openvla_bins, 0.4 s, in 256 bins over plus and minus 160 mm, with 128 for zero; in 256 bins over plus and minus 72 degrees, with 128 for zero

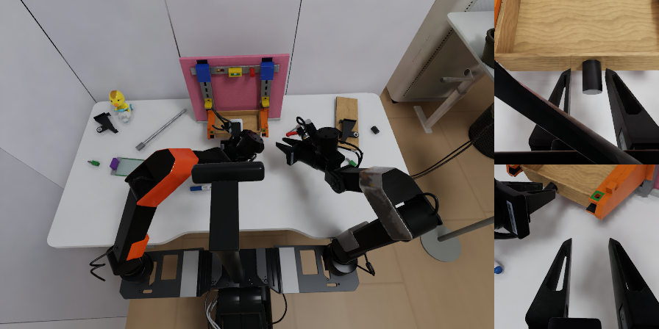R 111 -71 822, -65 -39 65, 75 -45 49, 31. L -35 -93 886, -4 -52 85, 100 -4 2, 30. Camera 806, -1 -49 -87

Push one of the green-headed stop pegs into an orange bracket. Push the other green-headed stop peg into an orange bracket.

128 128 128 128 128 128 78 128 138 110 128 128 128 78
